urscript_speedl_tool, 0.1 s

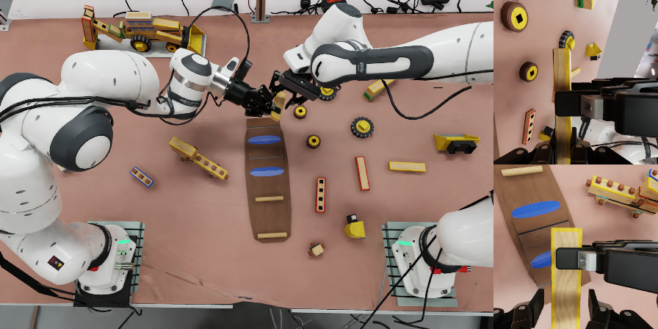R 88 875 508, -41 89 -19, -88 -33 35, 54. L 72 862 463, 88 34 -34, 41 -89 19, 17. Camera 1057, -2 95 31, 100 3 0

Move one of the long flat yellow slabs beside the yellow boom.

speedl(in_tool([-0.001, -0.008, -0.002, 0.00, 0.00, 0.00]), a=5) # right
rq_move(114) # right
speedl(in_tool([0.000, 0.000, 0.000, 0.00, 0.00, 0.00]), a=5) # left
rq_move(255) # left
